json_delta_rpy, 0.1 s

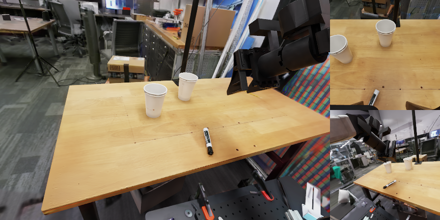R 346 27 199, 77 2 -63, 3 -100 0, 74. Camera 27 395 393, 76 -33 -56, -32 -94 11

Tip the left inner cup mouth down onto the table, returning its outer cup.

{"arm": {"position": {"x": 10.6, "y": 20.9, "z": -16.0}, "rotation": {"roll": 0.0, "pitch": -4.3, "yaw": 0.6}}}
